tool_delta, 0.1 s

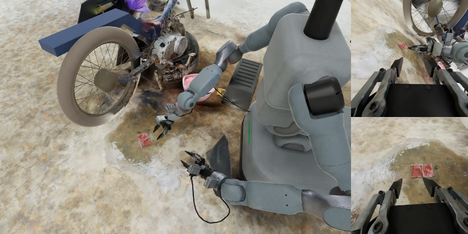R -118 1061 654, -60 75 -28, -42 0 91, 57. L 45 950 458, -64 34 69, 36 -66 66, 52. Camera 1151, 0 80 60, 100 0 0

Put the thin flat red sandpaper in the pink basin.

R506498507501501498501 L500500500500500500499
